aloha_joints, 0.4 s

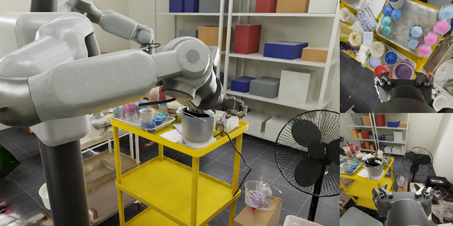R joints 42 -55 -64 124 54 -32 -52, 297 -447 274, 76 31 -57, 40 -92 3, 89. L joints 130 53 -70 -62 -13 -35 50, 627 324 137, 12 -13 -98, -63 76 -18, 89. Camera -266 -900 536, 60 73 -34, 77 -63 0
[2.270, 0.933, -1.230, -1.089, -0.227, -0.605, 0.872, 0.99, 0.739, -0.954, -1.125, 2.171, 0.948, -0.558, -0.912, 1.00]

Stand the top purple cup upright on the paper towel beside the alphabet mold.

[2.271, 0.933, -1.230, -1.088, -0.227, -0.605, 0.872, 0.66, 0.739, -0.954, -1.125, 2.171, 0.948, -0.558, -0.912, 1.00]
